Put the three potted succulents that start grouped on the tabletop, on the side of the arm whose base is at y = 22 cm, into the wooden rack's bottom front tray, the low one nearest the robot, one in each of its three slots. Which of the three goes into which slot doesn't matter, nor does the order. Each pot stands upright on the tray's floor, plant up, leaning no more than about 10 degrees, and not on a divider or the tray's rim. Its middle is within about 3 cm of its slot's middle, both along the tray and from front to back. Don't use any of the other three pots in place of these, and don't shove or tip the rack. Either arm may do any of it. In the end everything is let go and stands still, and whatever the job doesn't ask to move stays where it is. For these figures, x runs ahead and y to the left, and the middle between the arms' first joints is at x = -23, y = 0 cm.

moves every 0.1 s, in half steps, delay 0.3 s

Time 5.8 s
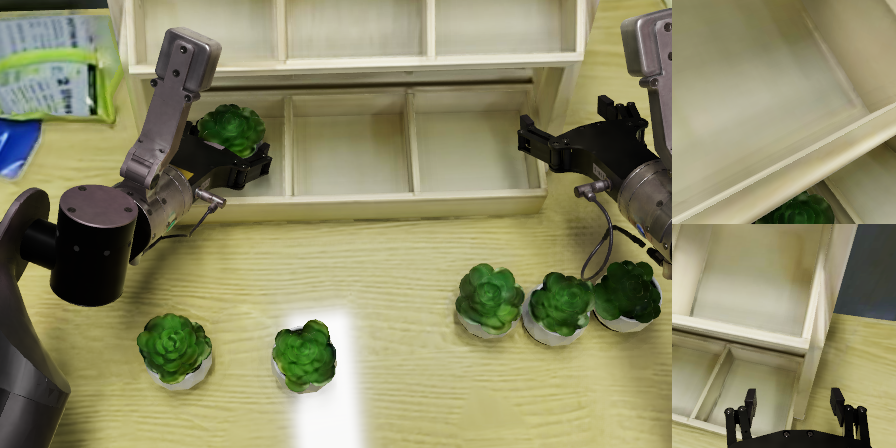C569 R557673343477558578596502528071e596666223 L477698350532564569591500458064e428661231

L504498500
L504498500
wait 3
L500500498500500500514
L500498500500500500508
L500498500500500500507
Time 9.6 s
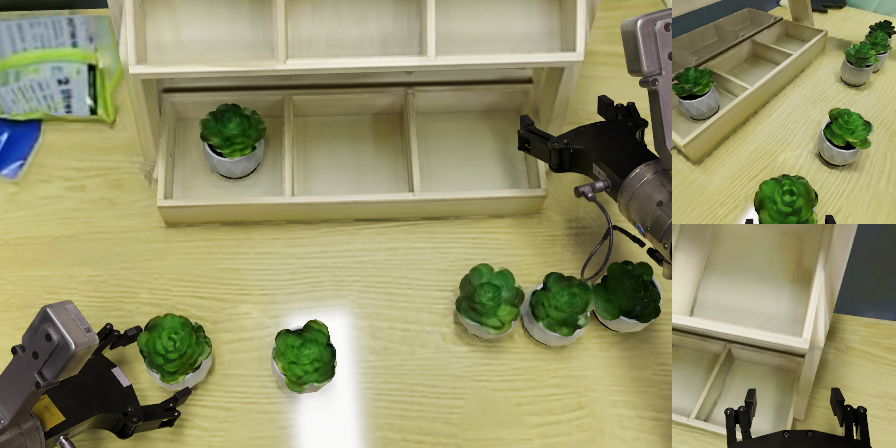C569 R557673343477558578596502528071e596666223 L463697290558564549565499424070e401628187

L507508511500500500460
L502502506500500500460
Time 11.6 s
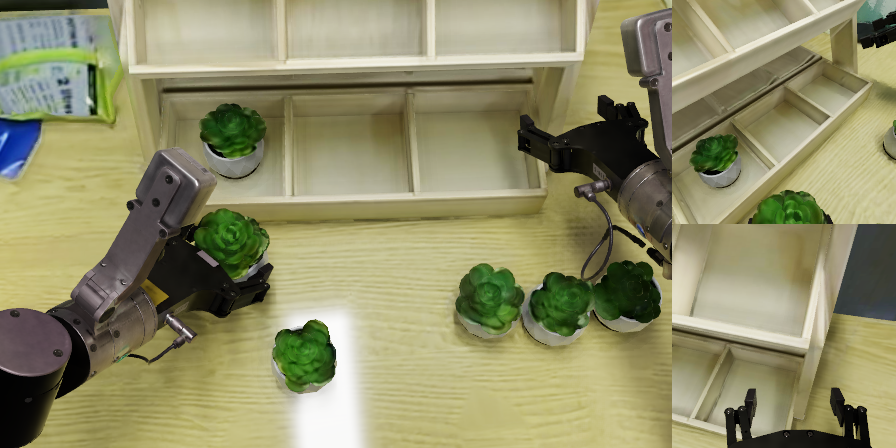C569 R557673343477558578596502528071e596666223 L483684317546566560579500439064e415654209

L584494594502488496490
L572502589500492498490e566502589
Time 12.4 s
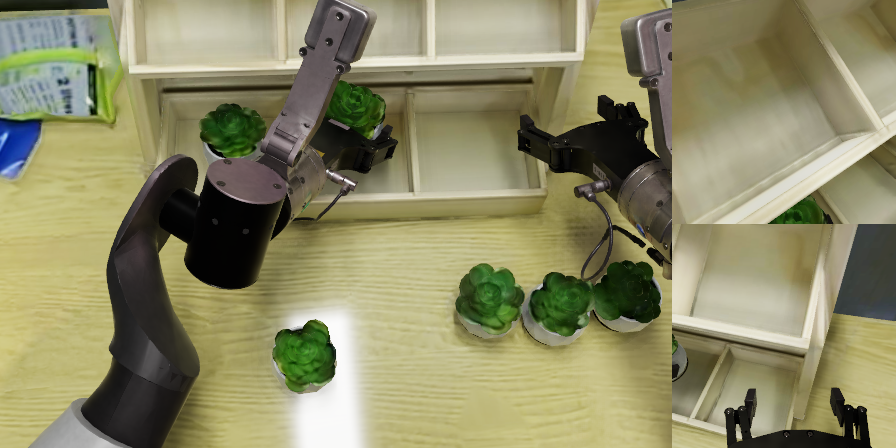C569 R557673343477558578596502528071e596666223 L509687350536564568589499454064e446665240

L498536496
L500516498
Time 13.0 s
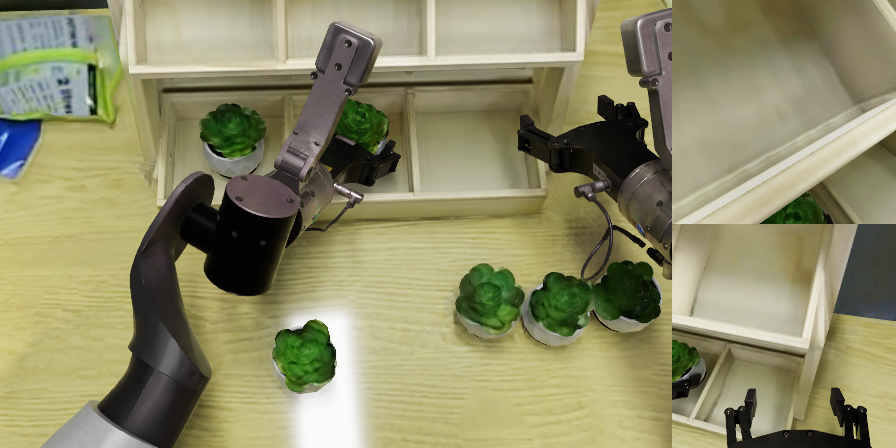C569 R557673343477558578596502528071e596666223 L510698351536564568589499454064e446665239

L500500498500498500508
L500498500500500500507
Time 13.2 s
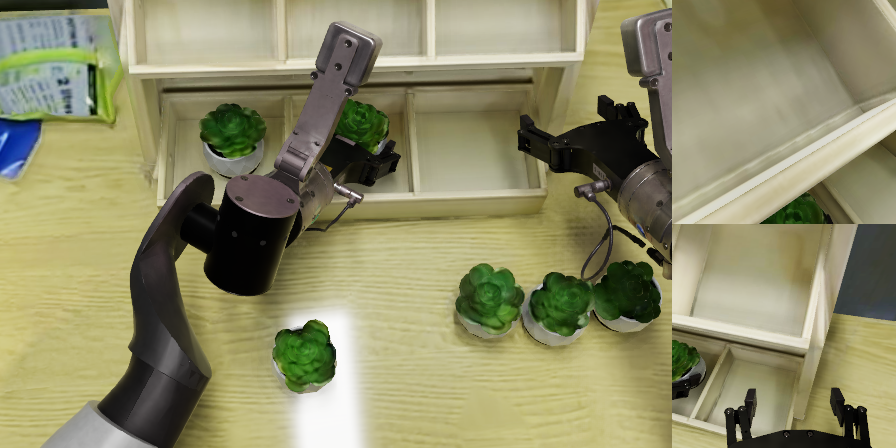C569 R557673343477558578596502528071e596666223 L510698351536564568589499454064e446665239

hold
L491482483
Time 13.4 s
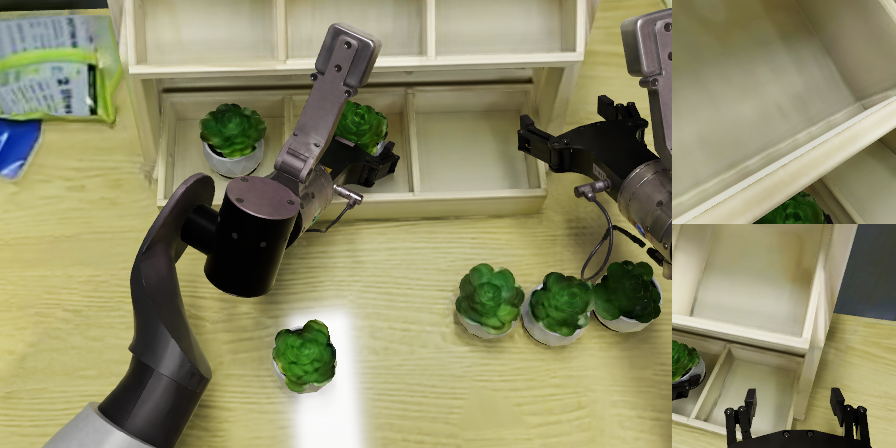C569 R557673343477558578596502528071e596666223 L510699351535565568589499454066e447665239

L482468469
L470446442
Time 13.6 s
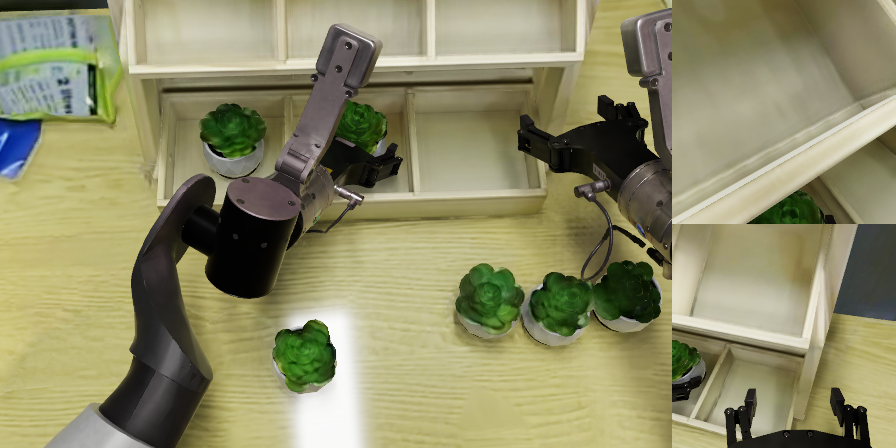C569 R557673343477558578596502528071e596666223 L510699351536565568589499454070e447665239

L461432423
L456434409502510498500e422488442
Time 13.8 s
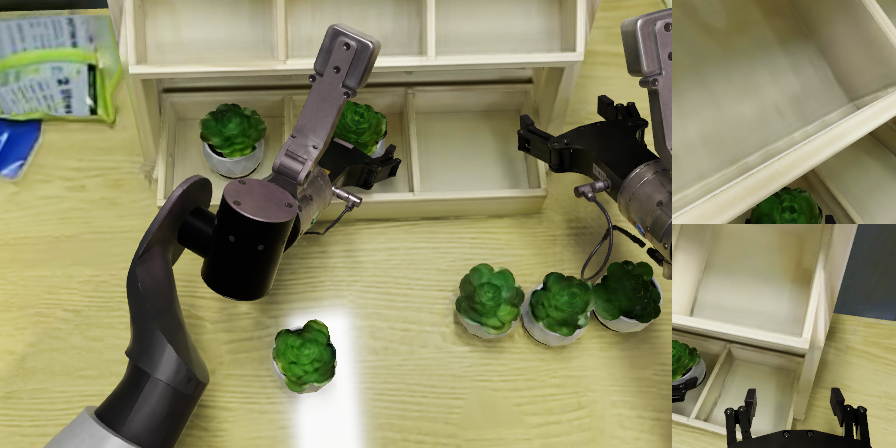C569 R557673343477558578596502528071e596666223 L509696349535565568589500454070e446665237

L453446402502518498500e396472443
L441462398502526504500
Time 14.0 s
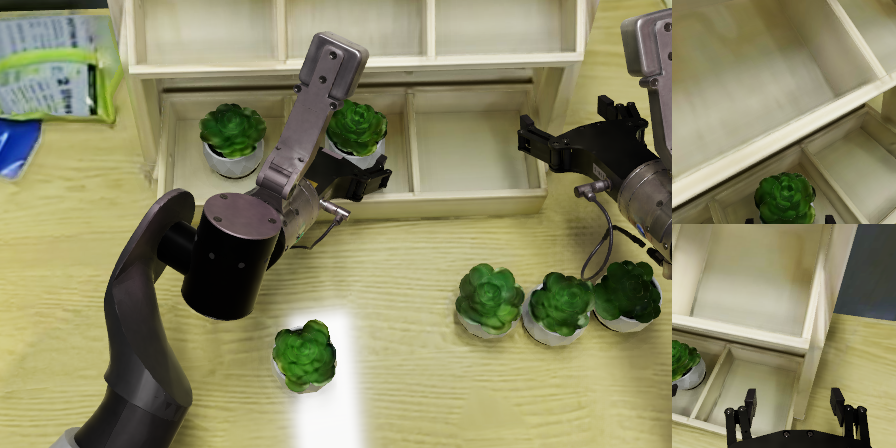C569 R557673343477558578596502528071e596666223 L506691342535565567589500454070e442666233

L447470392500534502500
L444478390500536502500
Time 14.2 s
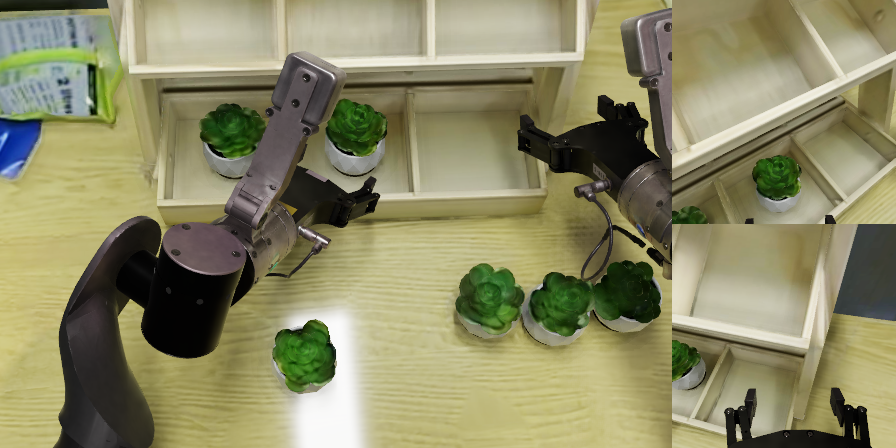C569 R557673343477558578596502528071e596666223 L502684333540564566586498450070e434664227

L442482390500534504500
L448504388500534504500
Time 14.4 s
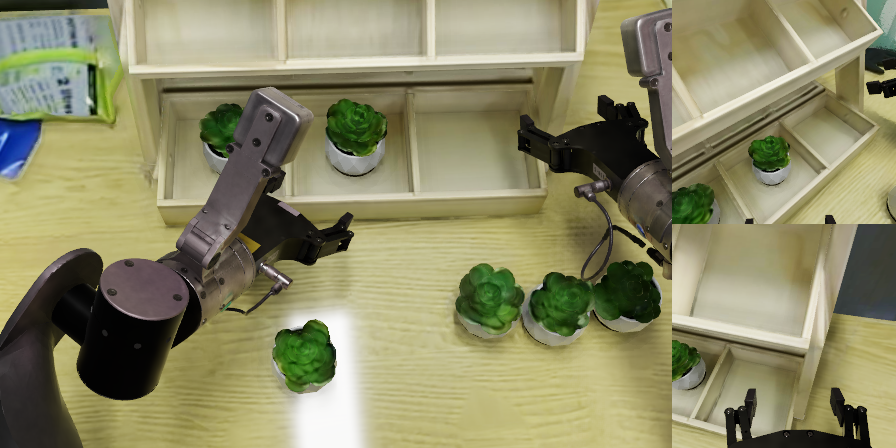C569 R557673343477558578596502528071e596666223 L497680322547564561580498441070e422659220

L456524389500536504500e410352440
L469554402498532504500e441384462
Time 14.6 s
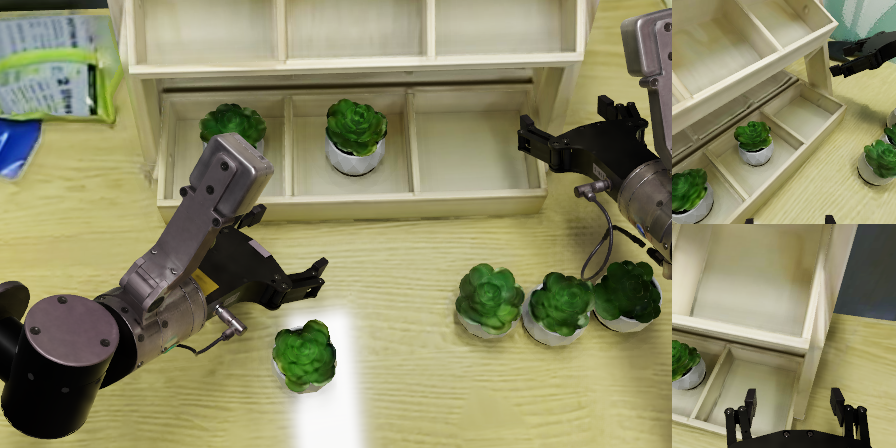C569 R557673343477558578596502528071e596666223 L492677311555563555572498430070e409649213

L482570419496526504500
L492564447496516504500
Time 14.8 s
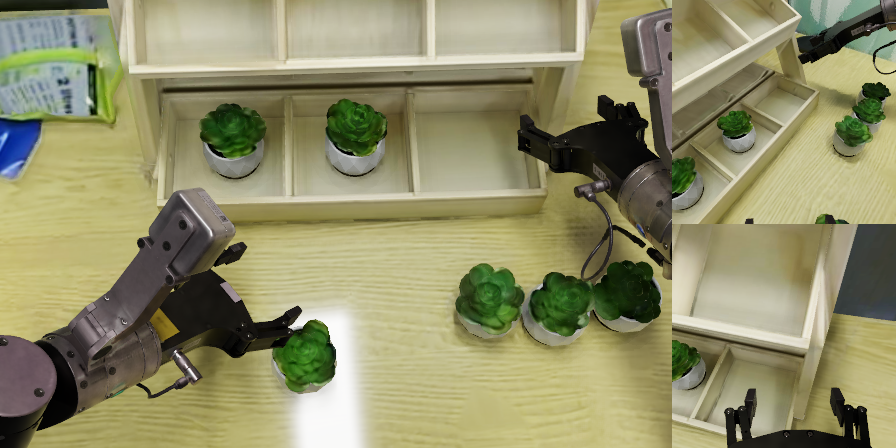C569 R557673343477558578596502528071e596666223 L488677301561562549562500422070e400637206

L496550470496510502500
L501524486
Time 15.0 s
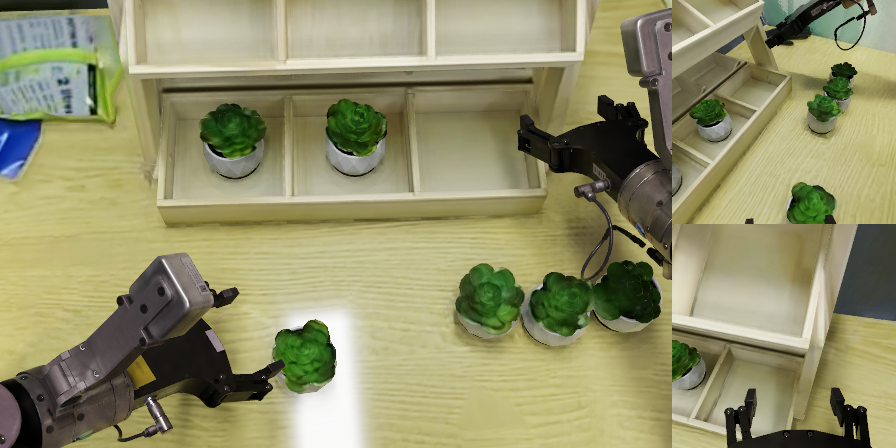C569 R557673343477558578596502528071e596666223 L485682292566563542553501415070e394626203

L500508498
hold
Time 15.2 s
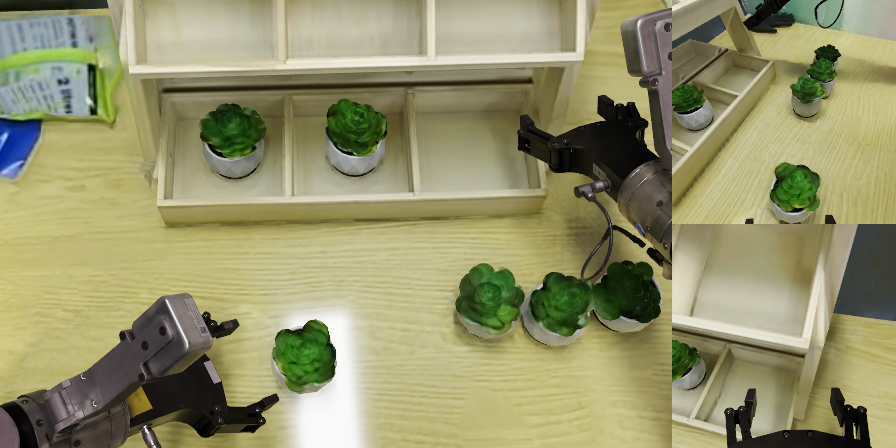C569 R557673343477558578596502528071e596666223 L485688287567564537548500412070e394624202

hold
hold
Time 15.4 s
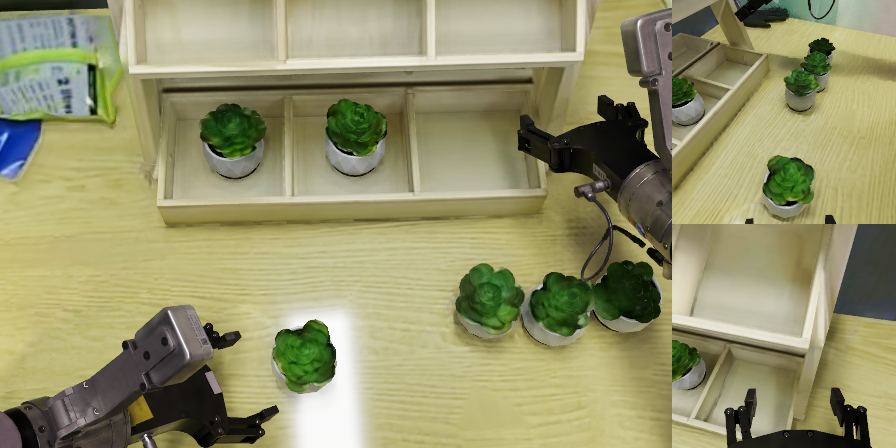C569 R557673343477558578596502528071e596666223 L485690286568564536547499412070e394624202

hold
L513512509
L529522516
L542528523
L546534527
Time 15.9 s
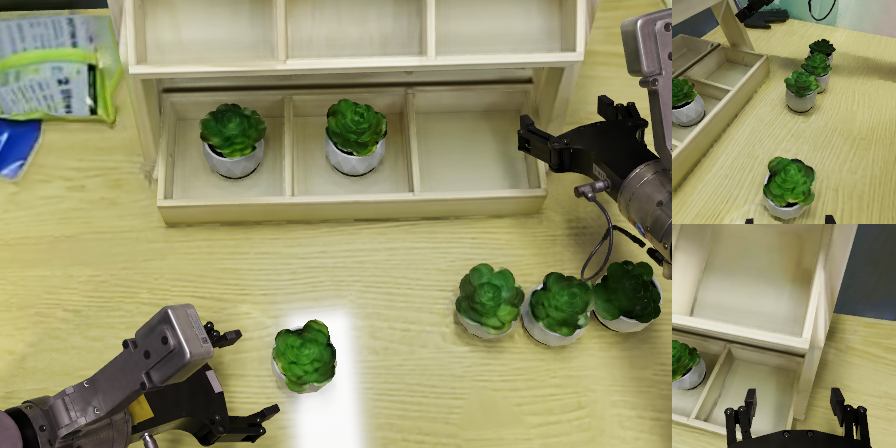C569 R557673343477558578596502528071e596666223 L485691286568564536547499412070e395626202

L542530523
L535524519
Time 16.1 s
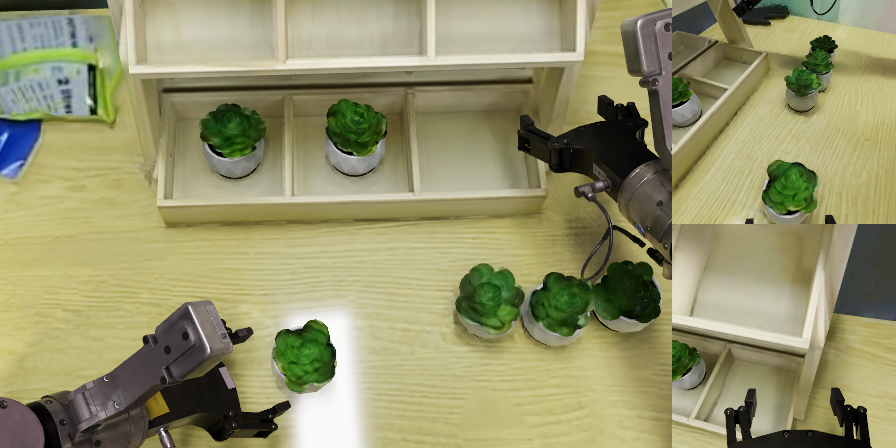C569 R557673343477558578596502528071e596666223 L488693288567565536547499412070e397631203

L525520514
L519516511
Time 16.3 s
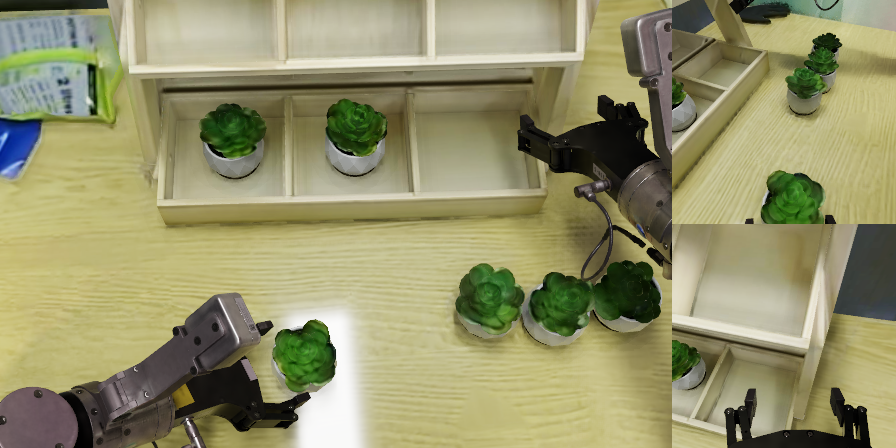C569 R557673343477558578596502528071e596666223 L493697290567565536547499412070e401638205

L510508505500498500460
L504502502500498500460
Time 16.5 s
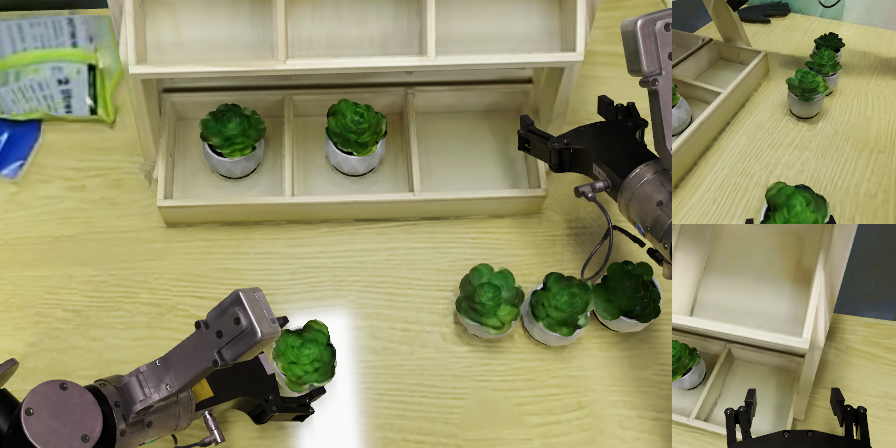C569 R557673343477558578596502528071e596666223 L496699292568564536547499412070e403642207

L500500500500500500460
L500500498500500500460
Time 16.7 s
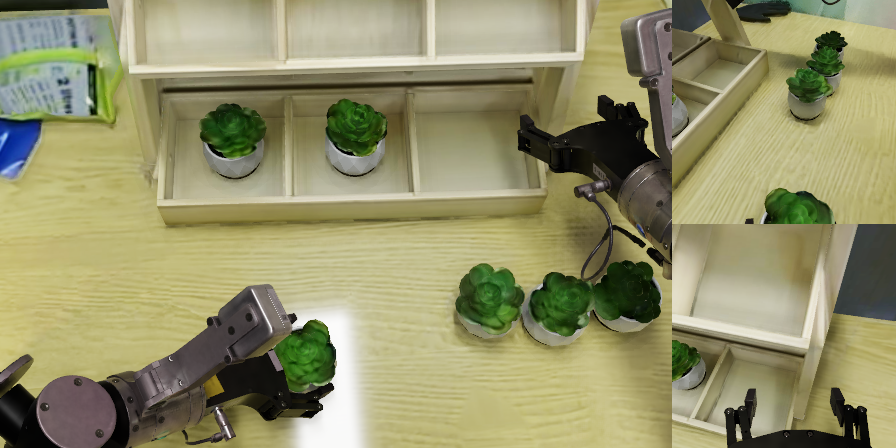C569 R557673343477558578596502528071e596666223 L497701293568564536548499412067e405644208

L500500498500500500460
hold
